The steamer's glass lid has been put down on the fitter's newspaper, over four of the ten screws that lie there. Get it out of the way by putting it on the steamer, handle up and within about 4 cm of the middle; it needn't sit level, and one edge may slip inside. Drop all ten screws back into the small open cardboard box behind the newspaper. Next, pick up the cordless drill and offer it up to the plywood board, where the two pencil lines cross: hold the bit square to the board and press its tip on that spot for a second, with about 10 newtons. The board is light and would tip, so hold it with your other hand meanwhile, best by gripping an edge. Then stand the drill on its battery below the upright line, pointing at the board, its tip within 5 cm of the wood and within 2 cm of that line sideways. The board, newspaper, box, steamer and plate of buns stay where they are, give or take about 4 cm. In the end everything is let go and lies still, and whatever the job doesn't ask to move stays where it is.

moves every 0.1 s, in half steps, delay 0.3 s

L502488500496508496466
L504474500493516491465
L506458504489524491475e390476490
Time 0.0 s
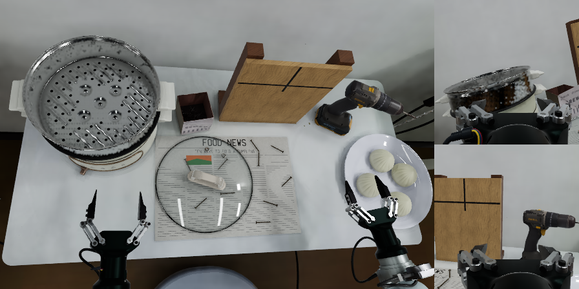C568 R627669298481507598598502519090e643639139 L478666283496504600597522503090e498643123

L512454507487528491493e372472498
L527456508484534493500
L531464510483532493500
L529466516484532495500
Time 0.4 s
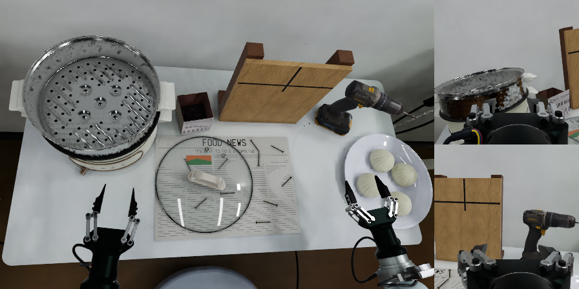C568 R627669298481507598598502519090e643639139 L479661284509511599598514490056e486640122

L535470519486532495500
L536478523486532499500
L538486523484532499500
L542492523484534501500
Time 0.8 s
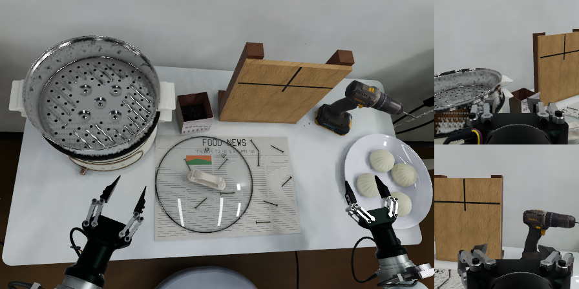C568 R627669298481507598598502519090e643639139 L487656286533523592593505465056e467637128

L544498523484534503500
L544504523484534505500
L546508524484534505500
L546514526485532507500
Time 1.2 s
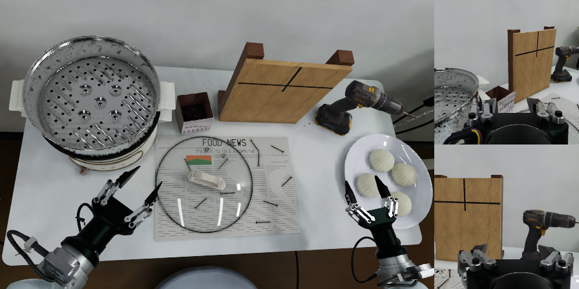C568 R627669298481507598598502519090e643639139 L496654289554533577582498443056e452636142

L546518526487534509500e446470606
L545522521487534511500e454468609
L541526521487534513500
L541530521491534513500
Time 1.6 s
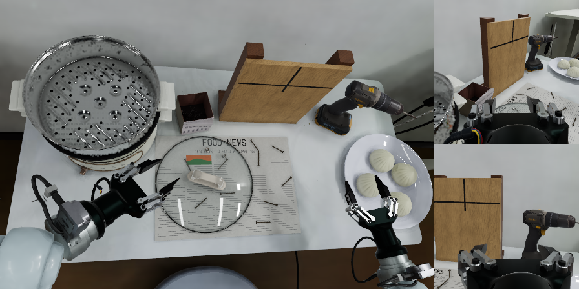C568 R627669298481507598598502519090e643639139 L506656293570543557566493425056e441633161

L536530523493534514500
L539532521493534514500
L537536521493532516500
L533538519497532516500
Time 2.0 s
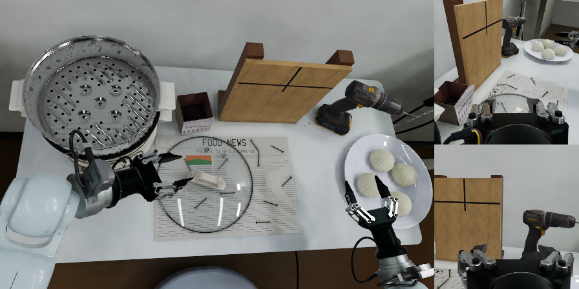C568 R627669298481507598598502519090e643639139 L515663296577554534546491411056e436629182

L531540514499534516500e519476592
L529544512499534516500e519472590
L523548512501534518500
L521550508503534518500
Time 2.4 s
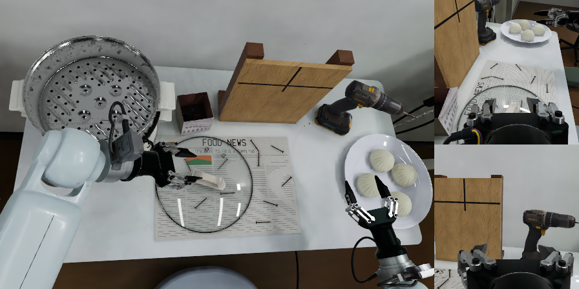C568 R627669298481507598598502519090e643639139 L522670298576563513523492403056e440627202

L519544507503530516500
L512528505501518510500e511472543
L508522505503514508500e501470534
L500528502505516510500
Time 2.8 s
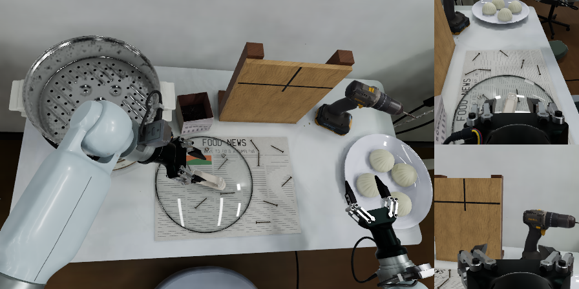C568 R627669298481507598598502519090e643639139 L527680299569572496500494400056e445623217

L504526502505516508500
L508520501504514506500
L504512500502508506500e500476522
L504510500502506504500e496470522
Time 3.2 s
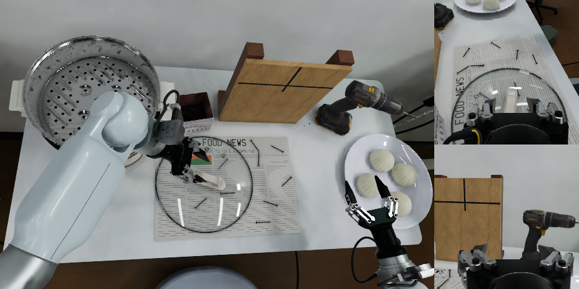C568 R627669298481507598598502519090e643639139 L529686300563577490488497401056e448619224

L496514502504508506500
L498516502504510506500
L504514500504510504500
L504510500502508502500
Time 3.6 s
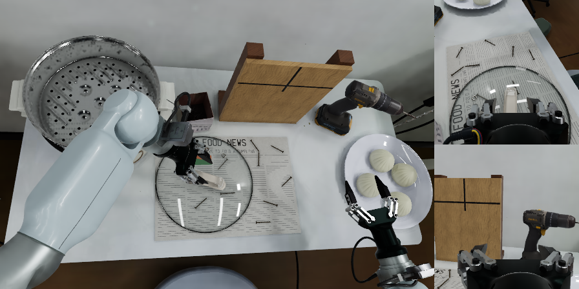C568 R627669298481507598598502519090e643639139 L530689299560579487481498402056e449617228

L500506500e497482512
Le493482508
L496500502
L496498502
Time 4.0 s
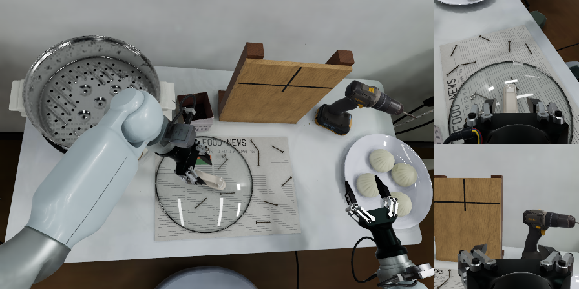C568 R627669298481507598598502519090e643639139 L531691299558580485476499403056e450616230

hold
hold
hold
hold
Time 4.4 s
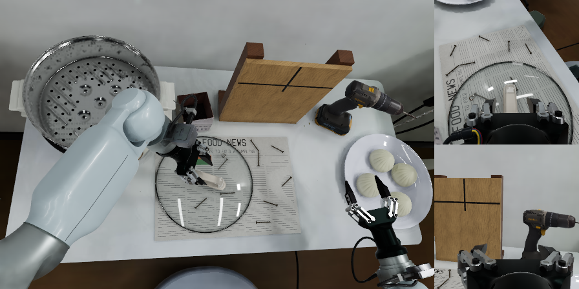C568 R627669298481507598598502519090e643639139 L531691299557581484475499403056e450614231

hold
L504516502
L506530500
L508536497
L506524494
L506518496e503490510
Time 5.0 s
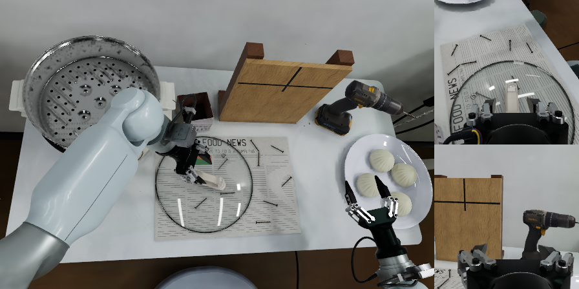C568 R627669298481507598598502519090e643639139 L530693300557581485475500403056e450614231

L506518498500502500500e503488512
L500520498
L504516500
L506516498
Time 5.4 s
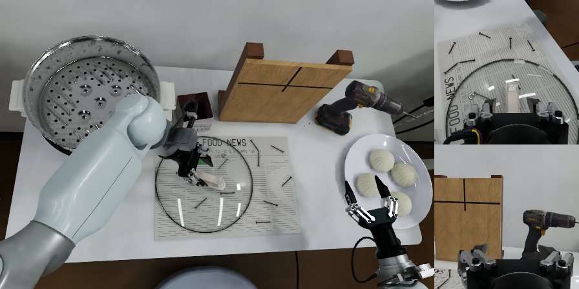C568 R627669298481507598598502519090e643639139 L532697300557580485475499403056e452614232

L506518496
L504518494
L502512496e504494506
L498510496e502492506
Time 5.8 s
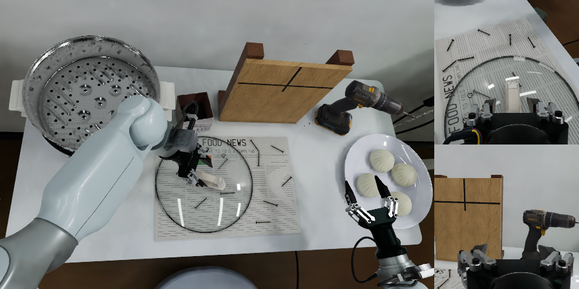C568 R627669298481507598598502519090e643639139 L532700300557581485475500403056e452614233

L494506498
L496504500
L496504500
L496504500
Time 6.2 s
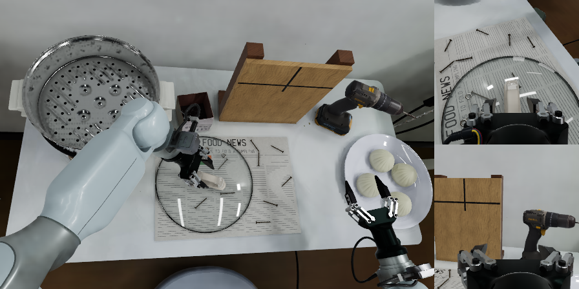C568 R627669298481507598598502519090e643639139 L533701299557581484474500403056e453614234

L496504500
L496502500
R500500500500500500460 L496502500500500500460
R500500500500500500460 L496504500500500500460
R500500500500500500460 L496504500500500502460
R500500500500500500468 L496504502500500502474
R500500500500500500479 L496504502500500502481
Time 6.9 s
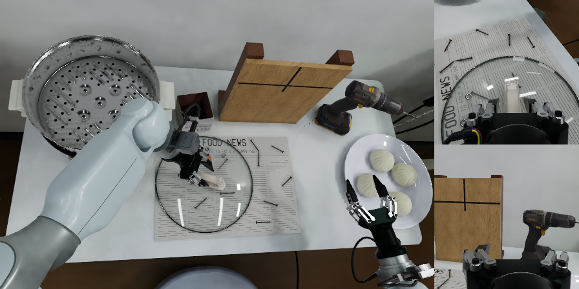C568 R627669298481507598598502519070e643639139 L533701299557580484474500403036e453614234

R500500500500500500490 L496504500500500500481
L496502500500500500481
L496502500
L496504500
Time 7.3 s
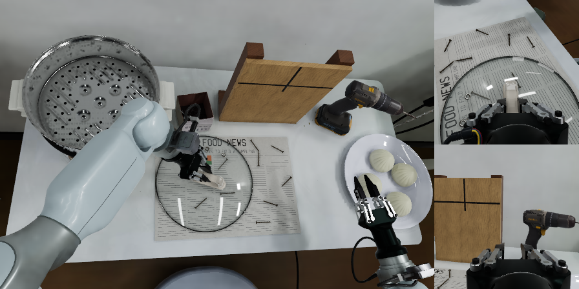C568 R627669298481507598598502519030e644639139 L533701299557581484474500404020e453613234

L496504500
R496490502496494500500 L498474496498498502490
R492480503494488500500 L499446490498496502490
R483478511494486498500 L505422488502496498490
R473490516492486497500 L517410491504496494490
R466492520492486497500 L517410491502496496490
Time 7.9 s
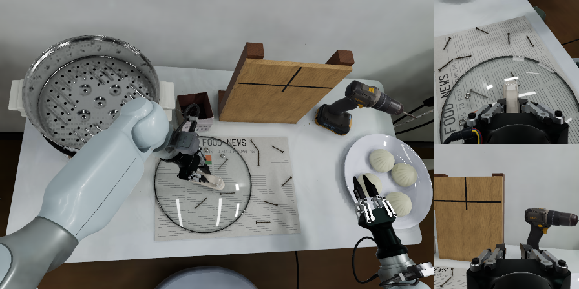C568 R626668298478509597598503521029e645639139 L532700298556581484476498403020e451613233

R475492514494490498500 L514434495
R473498518496490498500 L512432495504496496490
R460510521494488498500 L509424491502492496490e469466488
R456514525492488497500 L507410492504494496490e467460487
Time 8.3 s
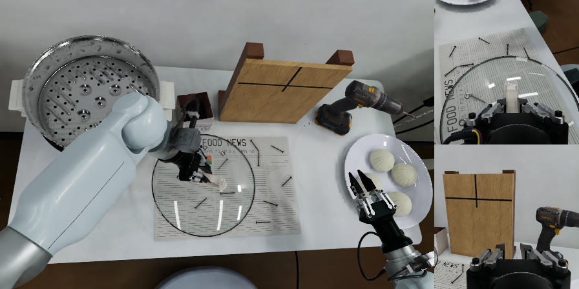C568 R622667301470516594595503530029e650638143 L531687296556582486480498402020e444608229

R471508518494492498500 L508434497
R473510518494492498500 L504436496502496498490
R466520522492490497500 L498426494500490498490
R460520525494490496500 L496410498502490496490
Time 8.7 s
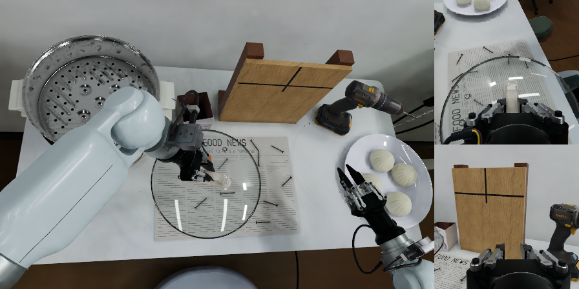C568 R615669305464521591593503536029e653639149 L531674294557581490485498401020e439602227

R473512518496494496500 L502432500504496496490
R473512518494494498500 L494438504504494498490
R466520522492492497500 L482432505502488498490e473462482
R460522527494490496500 L473418510502486496490e470454478
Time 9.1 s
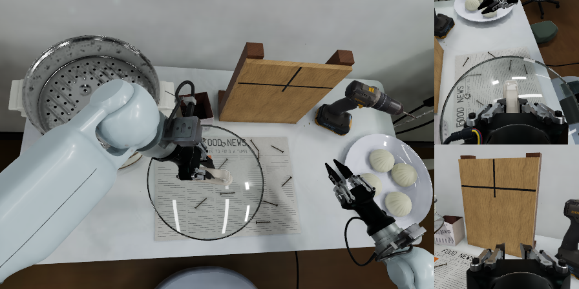C568 R608672308459526588591503541029e654641155 L529663293558581494492498400020e434598223

R475514518496494496500 L483444509504492498490
R475514518496494498500 L475456512504490500490
R466522520494492496500 L464454519502486498490
R462524525492492495500 L450442530502484498490
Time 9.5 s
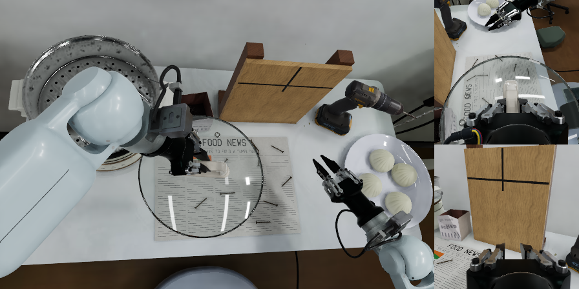C568 R602676312455531584589503546029e654643162 L524652294559581499501498400020e430592220

R475514518494494498500 L470456522502490498490e489470491
R475514518496494496500 L468466526502492498490e490470493
R466524520494492496500 L455472533502490500490
R460526523492490495500 L441470542502486500490
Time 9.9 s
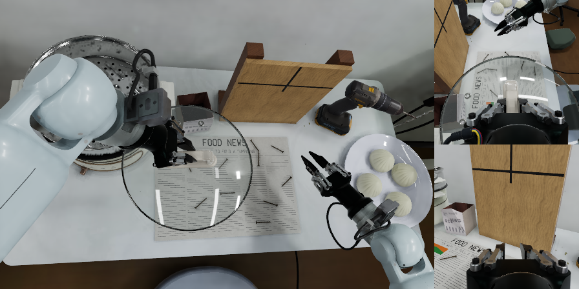C568 R596680316452535581587503550029e654645169 L516645297558581505511498401020e427588216

R475516518494494496500 L464474527502490498490
R474514520494494496500 L464478529502492498490
R468524522492492495500 L455478539502490498490
R462526525492492493500 L444476548504486498490e496476500
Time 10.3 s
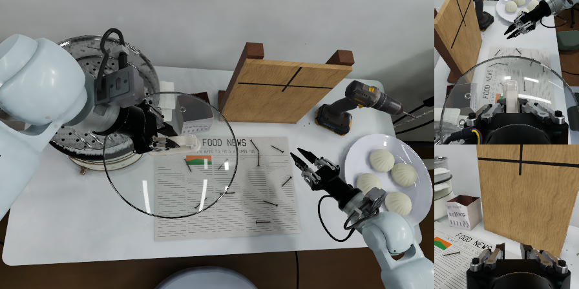C568 R590685319450541576584503554029e653647176 L506642303557582509518498402020e425584215

R473516518496494496500 L464480531504492498490e496474500
R471516518494494496500 L462484531502492500490
R470526520492492493500 L455486539500490498490
R462526523492490493500 L446484548502488498490
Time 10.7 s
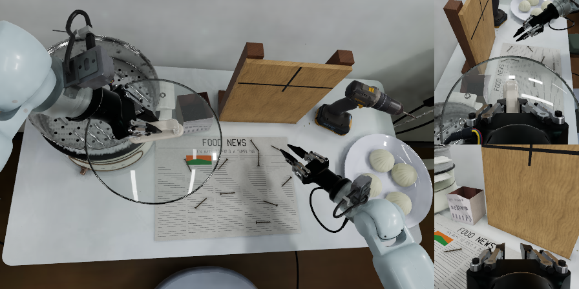C568 R584689323448546572582502558029e651648184 L497640310557581514526499403020e425582214

R475518518494494496500 L467486534502494498490
R477518516494494494500 L469488534502494498490
R475526516491492491500 L461488541502492498490
R468528520491490491500e493490560 L446488550502488500490e509482517
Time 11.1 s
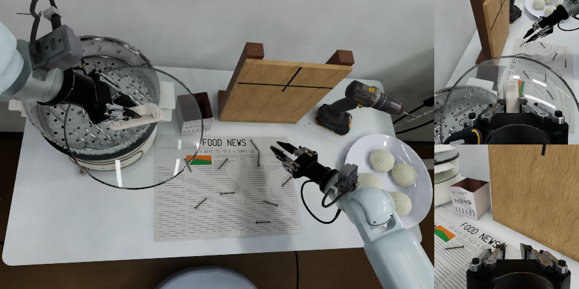C568 R579694327446552566579502562029e649648192 L486639317555581518533499406020e425580215

R477516518494492494500e499490544 L467488536502492498490e505480512
R485518513493494491500 L469490536502492498490
R487524513491492489500 L461494541502488498490
R481526515493490489500 L450496548502486500490
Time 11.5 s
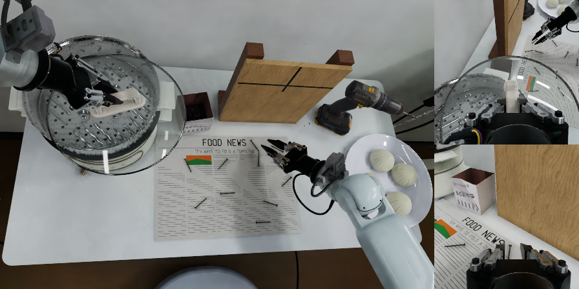C568 R574699329446559560575502566029e647647201 L476640324554581522540498408020e426579218

R485516513494494494500 L467492536502492500490
R489516507494494494500 L473500534502488498490
R492520505493492491500 L473508536502484498490
R494520506493494491500e503482536 L471512534502484498490
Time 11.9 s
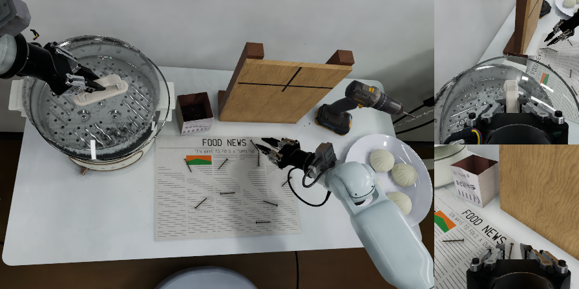C568 R571704332447565554572501570029e646645209 L467641331551582526547499412020e428578221

R494514506495494492500e504484532 L482506529502488496490
R502510504496496494500 L495498520502492496490
R504510504 L505504512
R502514500 L512508507e502496504
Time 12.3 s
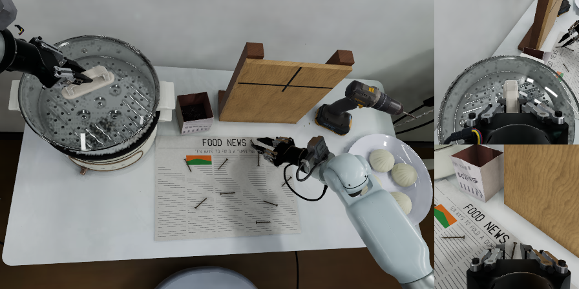C568 R569708332448570548568501573029e645643214 L459644337548582532556499417020e429579222

R498516498498498498500 L512510505e502496502
R498512500 L510506505502500500490
R498510502 L508506507
R498510502 L510510503
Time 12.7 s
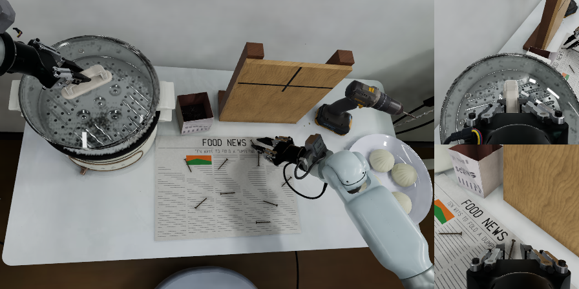C568 R570710333449572547568500574029e645642217 L458647338548581534559499419020e429580223

R498510498e507492509 L508514501
R498508498e509490509 L506514500
R504508498 L504510498
R506508500 L502508498
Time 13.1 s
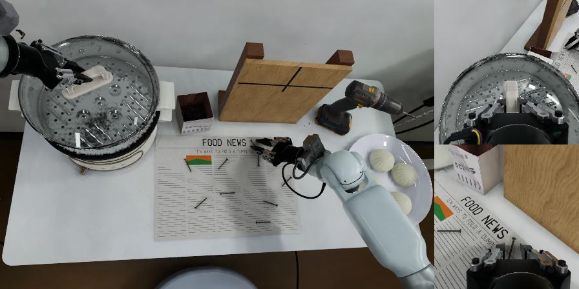C568 R569712333449572546567500574029e644642217 L459649339548581535559500419020e430580223

R506508498 L502508498
R506508498 L502508498
R506508498 L502508498
R506508498 L502508498
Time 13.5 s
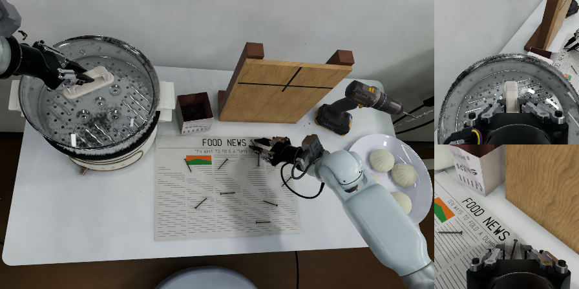C568 R568712333448572546567500574029e645641219 L459649339548580535559500419020e430580223

R506508498 L502508498
R506508498 L502508498
R504508498498500498471 L502506498498498500518
R504508496498500498471 L502506498498498500518
R502506494498500498482 L502506498500500500515
R502504496500500498494 L504500500500500500505
R500504496500500498494
R500504496500500500494
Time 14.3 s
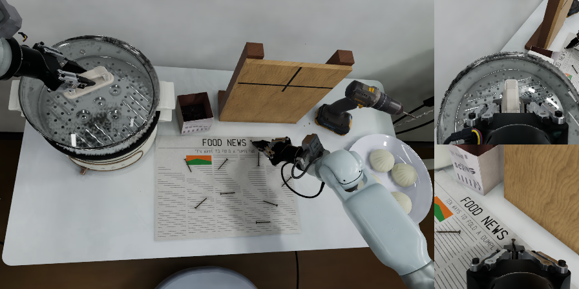C568 R569712333449572546567500574006e645641219 L459650339548581535560499420034e430581223

R500504496
R500490498 L502470500
R500474498 L500442500
R498464500502504506494 L525442490506510496500
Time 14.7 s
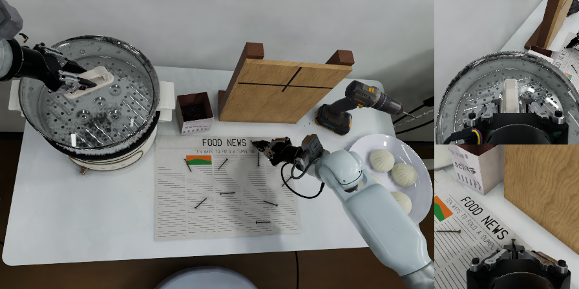C568 R569712333449572546567499574006e646641219 L459651339547581535560499420037e430581223

R494458506505506514494 L548460476511520493500
R496470504505506512494 L546480473508518495500
R494472506505506508494 L546500473504512496500
R486466505507506511495e511498491 L557516468504510496500
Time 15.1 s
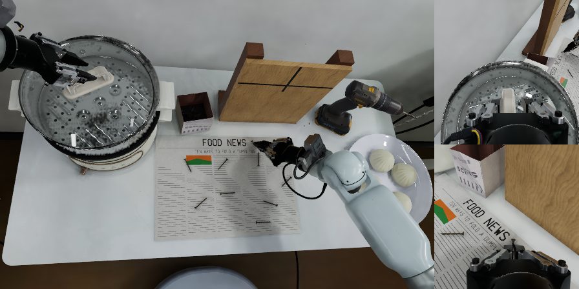C568 R569709332448572547568501573006e647641217 L462642338550579535556501417037e428578221

R482462505507506513495e511498491 L565524463502510496500
R492476501504502506495 L544516473500508498500
R488472503506502506495 L544516475502506498500
R481460509507506511495 L550522472502506498500
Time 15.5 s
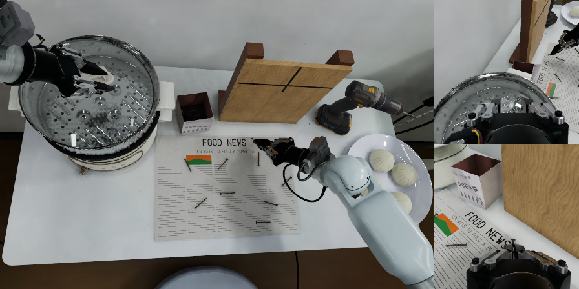C568 R567704332445566551571504570006e648642214 L473642332555576533549503413037e426580217

R473456506507506513495 L563532459500508498500
R478468504505504508495 L542520473500506498500
R478468504506502506495e502498502 L540522473500506498500
R473462506505504508495e502498502 L548526472500506498500
